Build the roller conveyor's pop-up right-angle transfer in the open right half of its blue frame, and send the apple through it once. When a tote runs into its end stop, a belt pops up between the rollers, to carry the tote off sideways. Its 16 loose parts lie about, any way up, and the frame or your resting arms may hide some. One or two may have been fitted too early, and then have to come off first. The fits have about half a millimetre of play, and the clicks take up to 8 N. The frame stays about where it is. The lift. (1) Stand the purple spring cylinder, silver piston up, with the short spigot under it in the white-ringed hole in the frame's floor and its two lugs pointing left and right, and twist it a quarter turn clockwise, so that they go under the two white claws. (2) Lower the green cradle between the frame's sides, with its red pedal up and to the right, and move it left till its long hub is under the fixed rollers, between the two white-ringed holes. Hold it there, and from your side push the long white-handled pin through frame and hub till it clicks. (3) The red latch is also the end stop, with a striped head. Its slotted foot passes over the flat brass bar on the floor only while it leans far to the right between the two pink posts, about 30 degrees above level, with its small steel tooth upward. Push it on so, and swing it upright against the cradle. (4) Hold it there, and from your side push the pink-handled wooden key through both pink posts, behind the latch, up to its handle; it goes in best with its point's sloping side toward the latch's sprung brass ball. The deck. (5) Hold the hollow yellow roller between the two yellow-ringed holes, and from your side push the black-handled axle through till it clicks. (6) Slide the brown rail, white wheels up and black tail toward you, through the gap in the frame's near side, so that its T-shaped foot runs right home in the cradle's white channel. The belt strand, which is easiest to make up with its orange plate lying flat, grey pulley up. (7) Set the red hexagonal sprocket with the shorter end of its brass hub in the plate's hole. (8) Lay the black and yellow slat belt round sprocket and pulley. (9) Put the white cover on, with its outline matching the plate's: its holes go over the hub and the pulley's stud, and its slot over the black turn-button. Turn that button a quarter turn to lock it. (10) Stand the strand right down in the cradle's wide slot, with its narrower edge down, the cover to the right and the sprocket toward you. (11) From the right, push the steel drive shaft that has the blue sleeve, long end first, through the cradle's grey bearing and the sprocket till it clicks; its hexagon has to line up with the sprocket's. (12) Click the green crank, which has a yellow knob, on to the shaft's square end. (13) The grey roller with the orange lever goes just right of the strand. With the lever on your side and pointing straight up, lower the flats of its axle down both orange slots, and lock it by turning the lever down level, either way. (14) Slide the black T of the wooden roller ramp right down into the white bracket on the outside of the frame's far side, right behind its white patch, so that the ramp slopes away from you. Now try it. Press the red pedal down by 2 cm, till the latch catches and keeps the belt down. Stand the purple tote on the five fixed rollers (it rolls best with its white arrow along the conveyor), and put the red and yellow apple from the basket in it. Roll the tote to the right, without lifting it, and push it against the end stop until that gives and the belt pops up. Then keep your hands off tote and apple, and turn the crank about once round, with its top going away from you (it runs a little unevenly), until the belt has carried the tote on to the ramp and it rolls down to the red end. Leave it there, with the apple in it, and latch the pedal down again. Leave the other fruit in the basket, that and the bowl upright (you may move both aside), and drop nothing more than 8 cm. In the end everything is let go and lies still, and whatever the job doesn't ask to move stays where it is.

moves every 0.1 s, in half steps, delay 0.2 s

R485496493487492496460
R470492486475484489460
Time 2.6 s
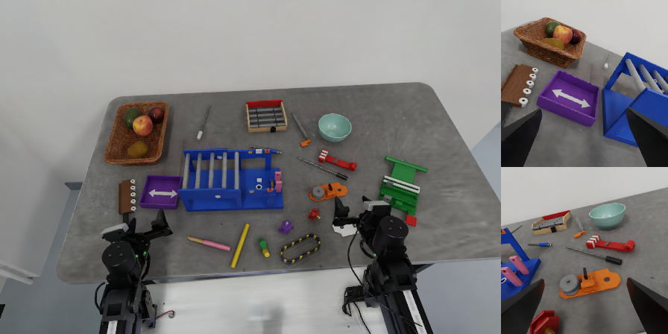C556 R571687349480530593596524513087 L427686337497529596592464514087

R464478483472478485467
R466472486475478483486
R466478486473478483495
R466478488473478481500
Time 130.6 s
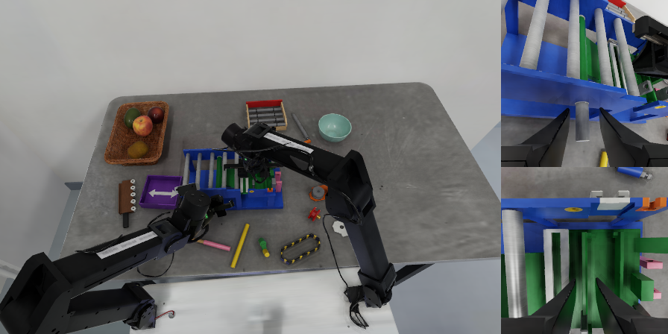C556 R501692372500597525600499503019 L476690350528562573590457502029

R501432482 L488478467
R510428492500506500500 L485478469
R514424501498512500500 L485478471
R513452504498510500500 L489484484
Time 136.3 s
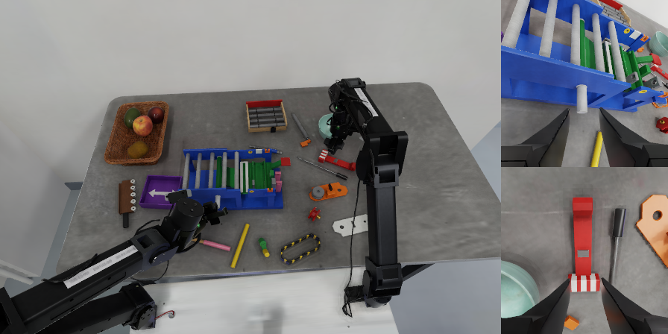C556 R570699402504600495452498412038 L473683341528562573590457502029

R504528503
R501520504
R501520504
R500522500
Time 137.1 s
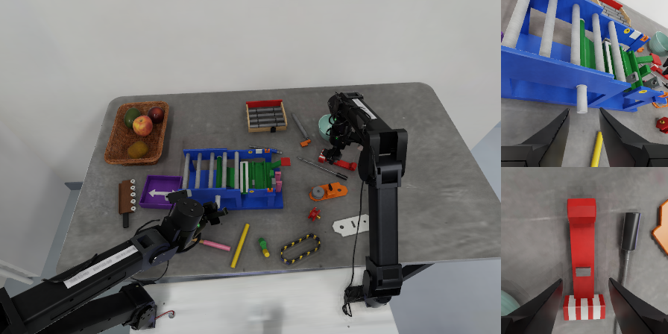C556 R572709401504600495451498413048 L473683341528562573590457502029

R502520500
R500514500
R500508500
R500508500
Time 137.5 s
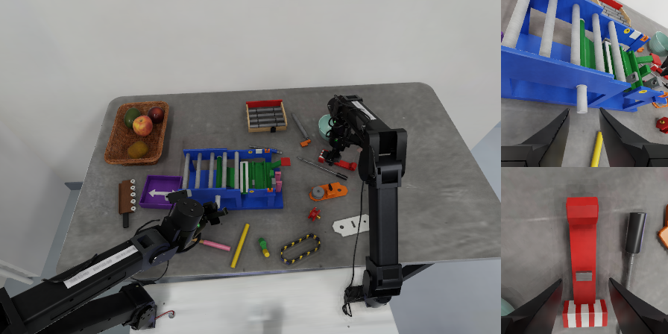C556 R572712402504600496451499413048 L473683341528562573590457502029

R500508500
R498506498
R498506498
R500506498
R500504500
hold
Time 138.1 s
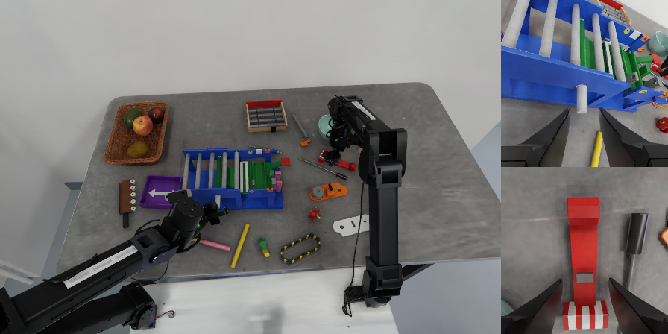C556 R572712402504600496452499412048 L473683341528562573590457502029

hold
R500500500498500500460
R500500500500500500460
R500500500500500500466
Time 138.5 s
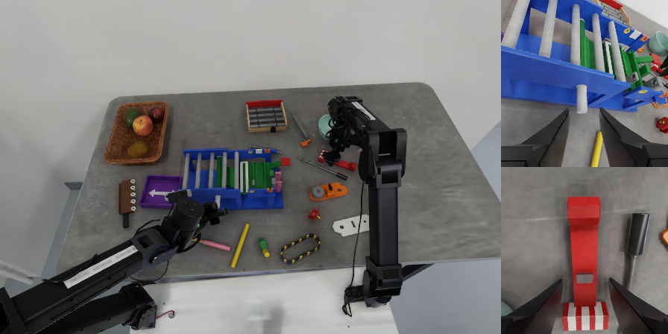C556 R572713402504600496452498412041 L473683341528562573590457502029

R500498500500500500478
R500498500500500500478
R500498500500500500478
hold
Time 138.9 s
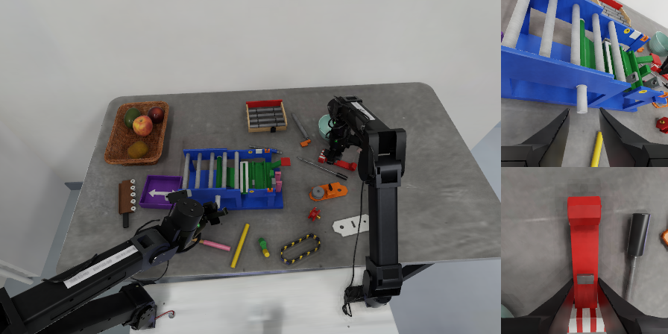C556 R572713401504600495452498412023 L473683341528562573590457502029

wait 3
R500476500
R500454500
R520456502500490500490
R540468503500482500490
R564486503500470500490
R577494504502462500490
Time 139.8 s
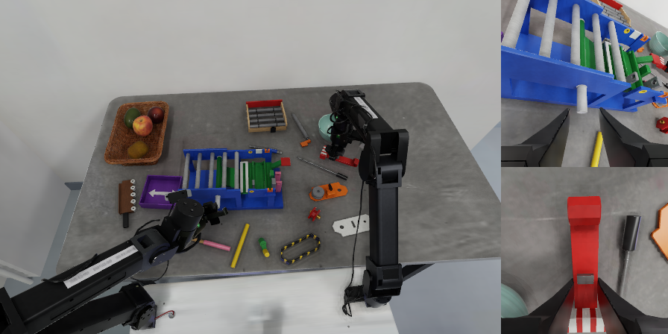C556 R573707402504600495455497411023 L473683341528562573590457502029

R550498503502472500490
R548498505502472500490
R557500502502464502490
R548500503502474500490
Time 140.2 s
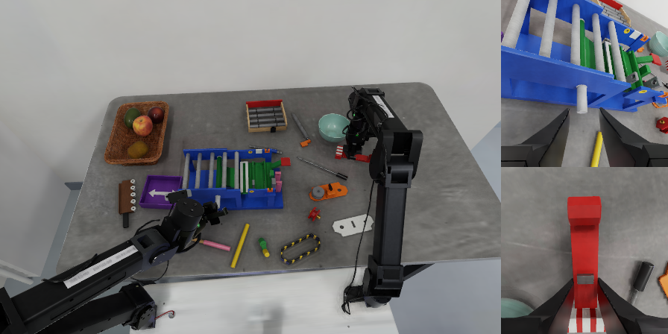C556 R585706402504600496471497404023 L473683341528562573590457502029

R557500500502472498490
R559500498502464498490
R547500500502472498490
R551498499502476498490
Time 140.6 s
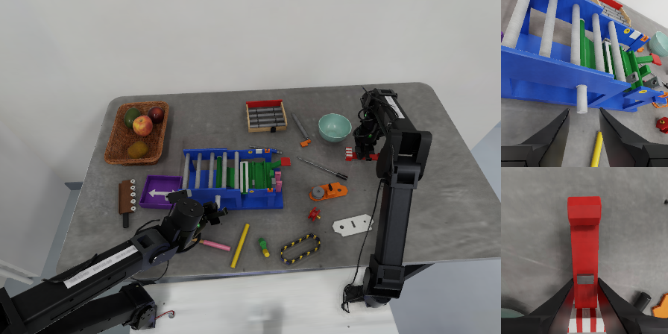C556 R593706401503600496486496401023 L473683341528562573590457502029

R545498498502474498490
R549500497502474498490
R535500500502482498490
R524498500502484498490
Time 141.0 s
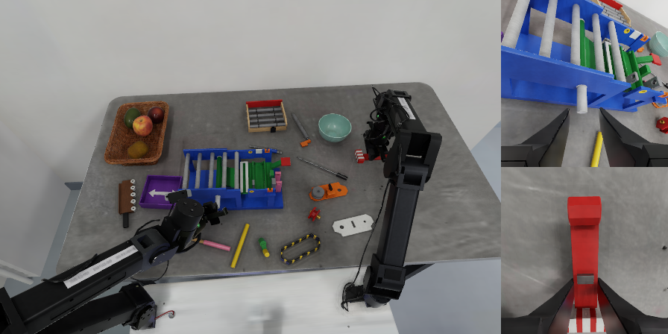C556 R604706400503600497505496400023 L473683341528562573590457502029

R522498502504484499490
R524498500504486499490
R524498500504490499490
R520498502502490498490
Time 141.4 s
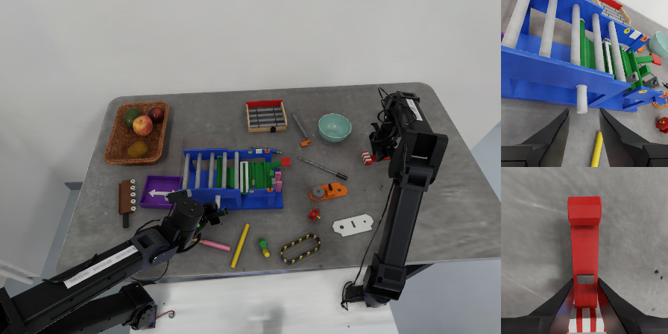C556 R609707399503600497514497401023 L473683341528562573590457502029

R516498503502490498490
R516498503502490498490
R518498503502492498490
R515498505504494499490
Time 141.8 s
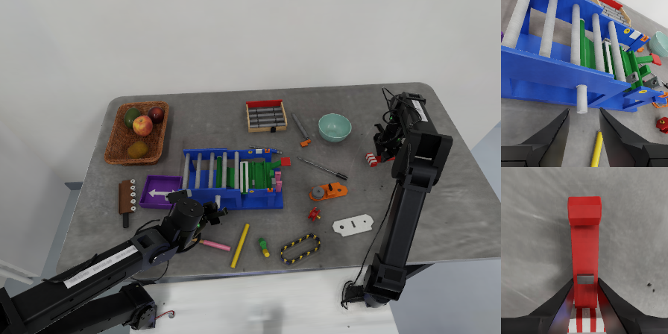C556 R612707398503600497520497402023 L473683341528562573590457502029

R509498506
R503498507
R501498506
R501498506
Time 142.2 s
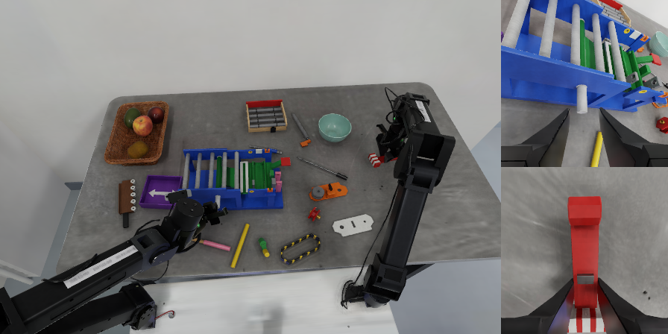C556 R614707398503600498523497403023 L473683341528562573590457502029

R501498506
R501498504
hold
hold
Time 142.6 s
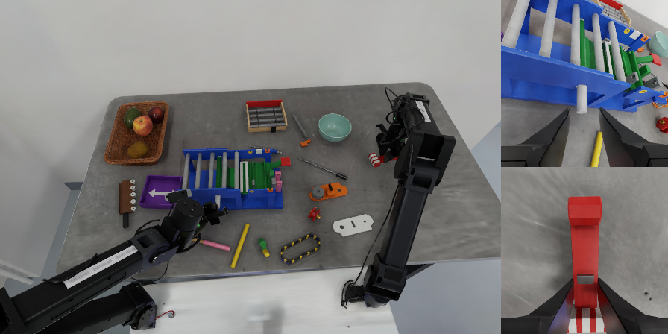C556 R615707398503600499523498403023 L473683341528562573590457502029

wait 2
R500508500
R502516502
R502520502
R502520502
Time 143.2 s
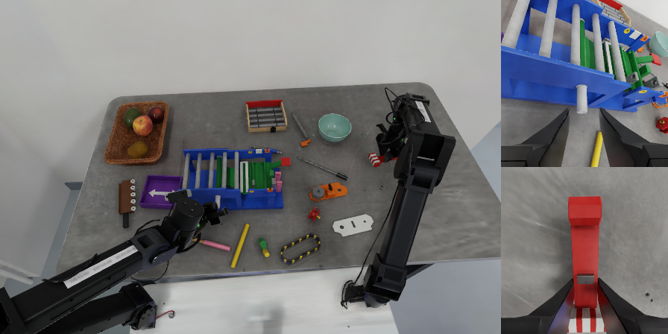C556 R615707398504600499523498403023 L473683341528562573590457502029

R500520500
R500520500
R500524498
R500526498
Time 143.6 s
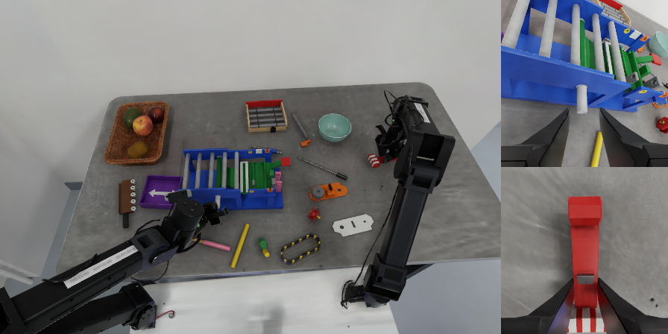C556 R615709399504600500523499403023 L473683341528562573590457502029

R500518500
R500512500
R500508500
R500508500
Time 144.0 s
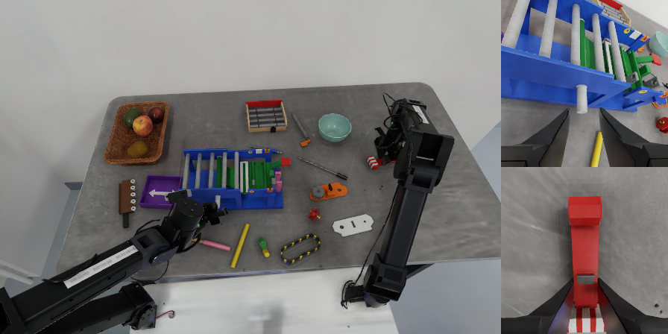C556 R615712399504600500523499403023 L473683341528562573590457502029

R500508498
R500508498
R500506500
hold
hold
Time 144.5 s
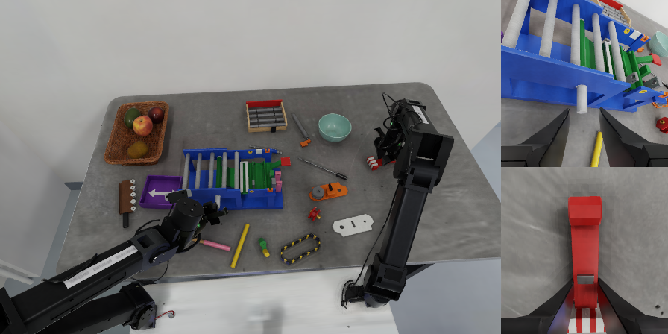C556 R615712399504600500523499403023 L473683341528562573590457502029

hold
hold
R500498500500502500540
R500498500500502500540
R500498500500502500540
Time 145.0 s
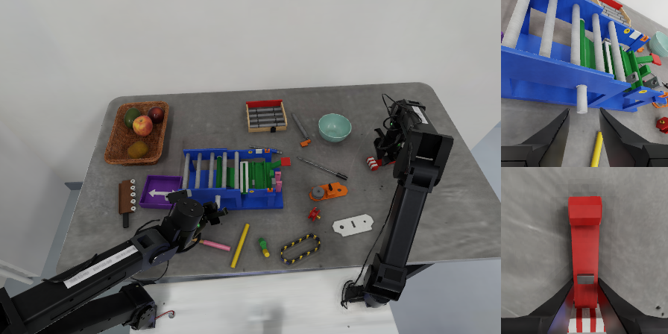C556 R615713398504600499523498403026 L473683341528562573590457502029

R500500500500500500523
R500500500500500500508
hold
hold
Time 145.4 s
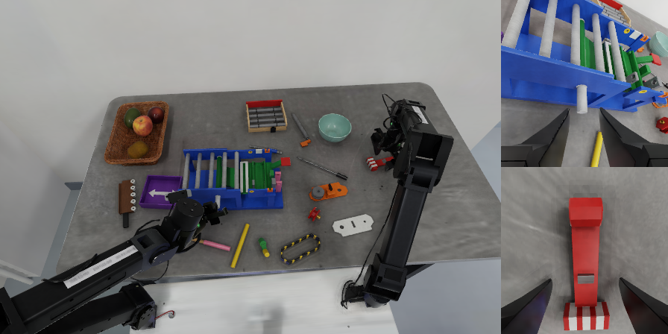C556 R615713398504600499523498403071 L473683341528562573590457502029

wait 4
R498476500
R496450497
R493440495497500491500
R487440492493500481500
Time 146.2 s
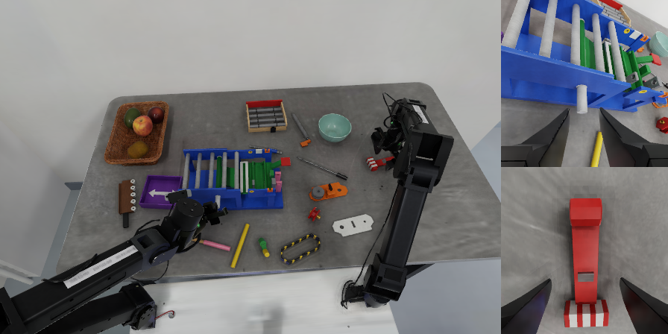C556 R615711399504600499523498403071 L473683341528562573590457502029

R481446491492500466500
R480448488491502458500
R483448491496502455500
R487450492498504453500
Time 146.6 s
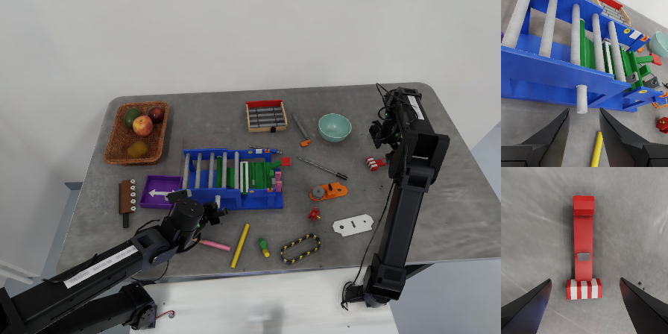C556 R612701398517598496523492403071 L473683341528562573590457502029

R487460496503502452500
R487472496505502452500
R484490501508500455500
R483502505512500453500
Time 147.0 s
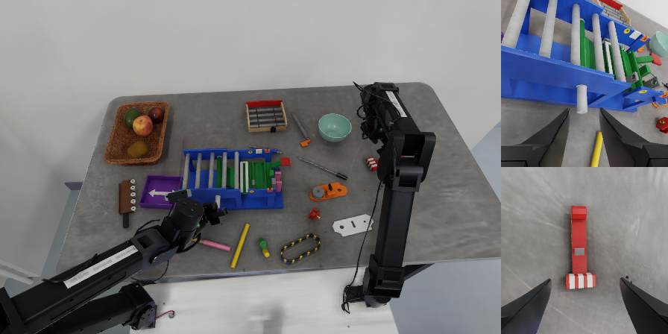C556 R607694397544590495521484403071 L473683341528562573590457502029

R481516505516498454500
R477526504518496455500
R478526500522496459500
R482522499521496465500
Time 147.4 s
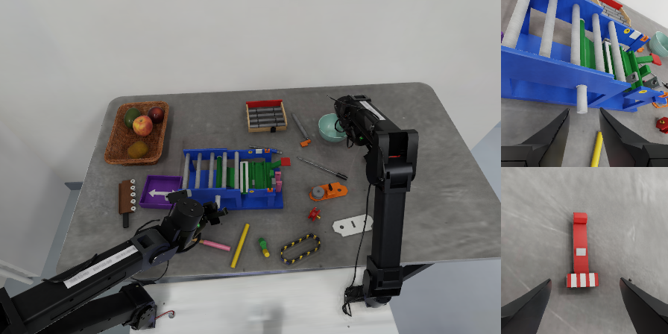C556 R603697397567574501519484403071 L473683341528562573590457502029

R486516498519496473500
R494504499513498482500
R495502495511498486500
R495502493511498486500
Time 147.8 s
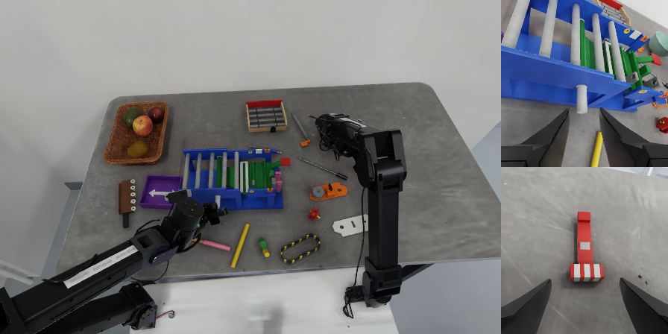C556 R599703396579560510520490403071 L473683341528562573590457502029

R491504492511496486500
R491500494510496488500
R493498495510498488500
R495498493510498488500
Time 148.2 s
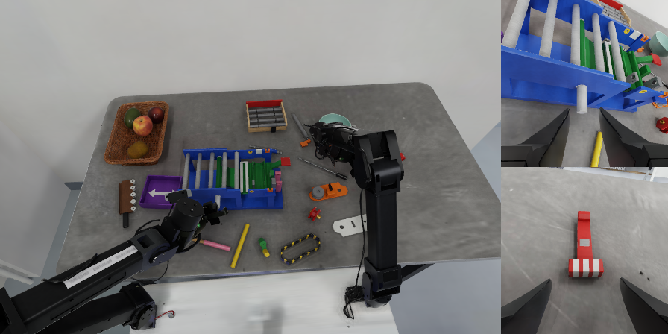C556 R597705395583553515522493403071 L473683341528562573590457502029

R495500493508498489500
R497500495505498493500
R500494498503500494500
R502494498
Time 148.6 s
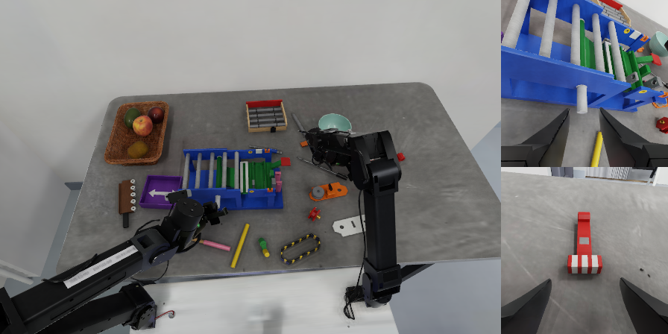C556 R596706394586548519523497403071 L473683341528562573590457502029

R502494498
R502496498
R502496498
hold
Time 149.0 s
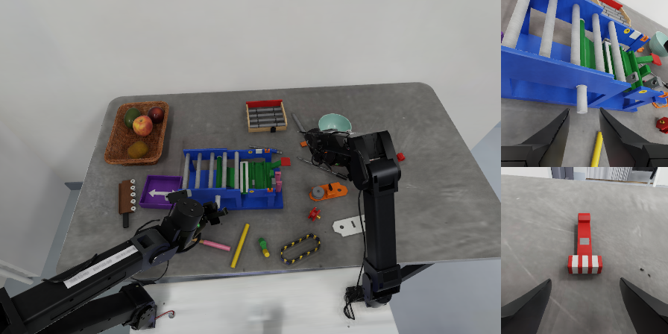C556 R596705394586547519523497403071 L473683341528562573590457502029

hold
hold
hold
R512508502
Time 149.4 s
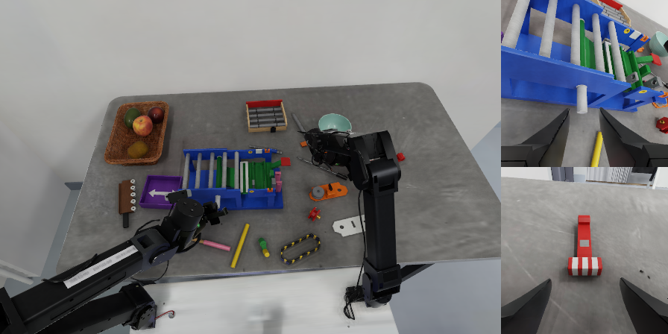C556 R596705394587546519523497403071 L473683341528562573590457502029

R526516505502498498500
R535522508
R536518513
R522506512
R517504509
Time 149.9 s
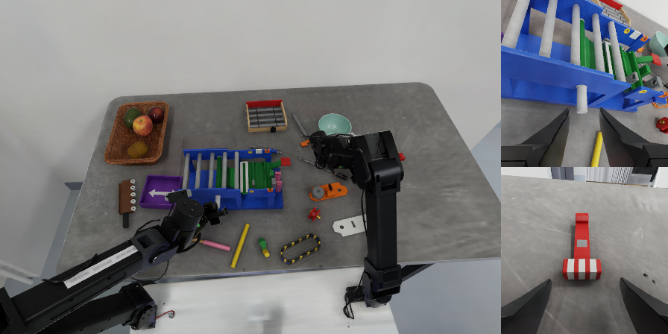C556 R600709394587545519523497403071 L473683341528562573590457502029

R515506509
R519508507
R519508506
R515508507
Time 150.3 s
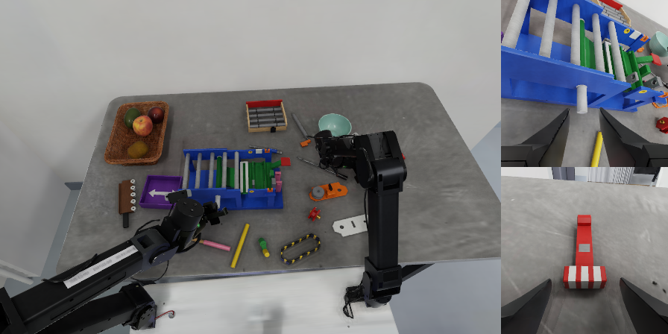C556 R604710396587545520523498403071 L473683341528562573590457502029

R513508506
R513510506
R513512504
R509508504
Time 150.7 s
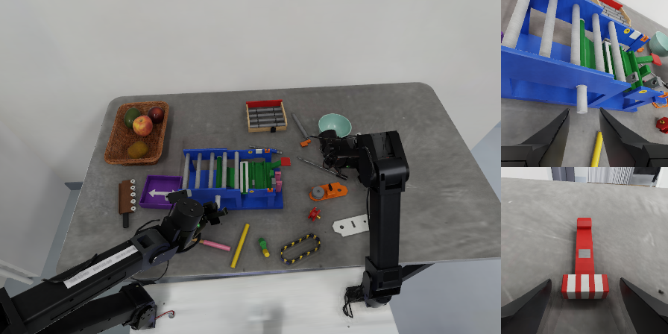C556 R607711396587545520523499403071 L473683341528562573590457502029

R504506503
R500506502
R500506502
R500506502
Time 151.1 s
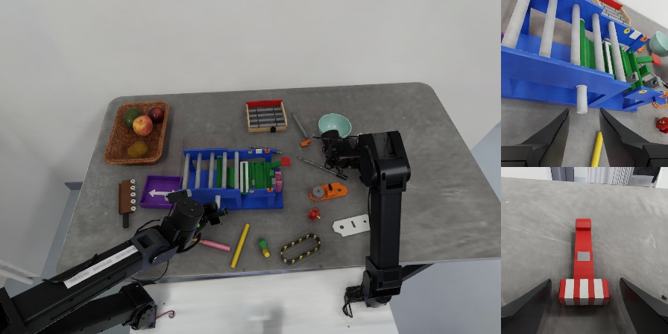C556 R608711396587544520523498403071 L473683341528562573590457502029

R500504502
R500504502
hold
hold
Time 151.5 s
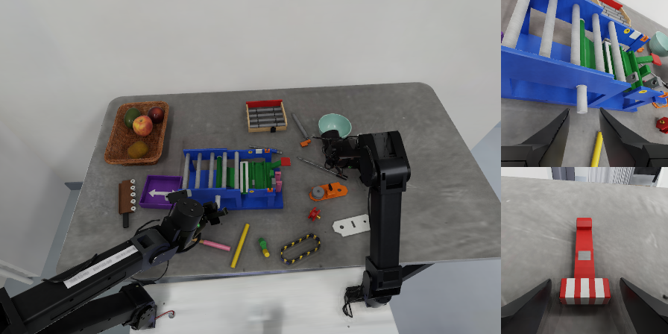C556 R608712397587545520524498403071 L473683341528562573590457502029

R500500500500500500460
R500500500500500500460
R500500500500500500460
R500500500500500500460
